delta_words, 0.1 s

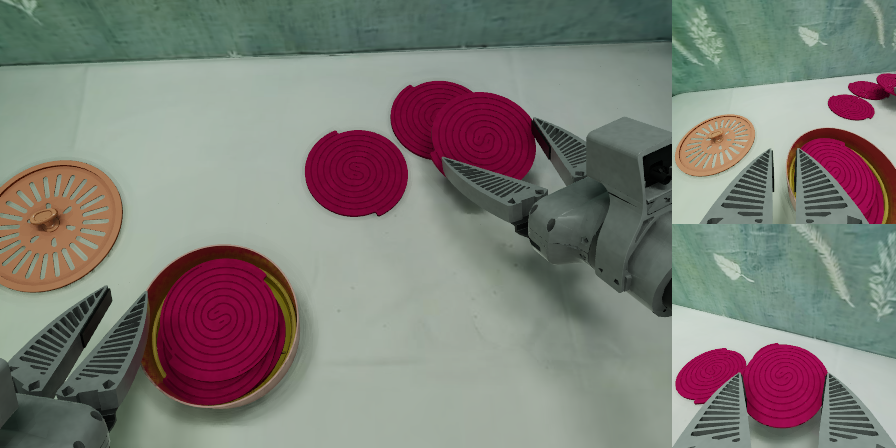R 170 475 296, -36 51 78, 91 -2 42, 102. L -198 450 115, 11 58 81, 99 1 -14, 28. Camera 538, -1 92 40, 100 1 0

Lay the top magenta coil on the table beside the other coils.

R right 49 down 12 away 33 tipnear 2 cw 7 close 2 L left 7 up 25 near 10 tipright 1 open 9
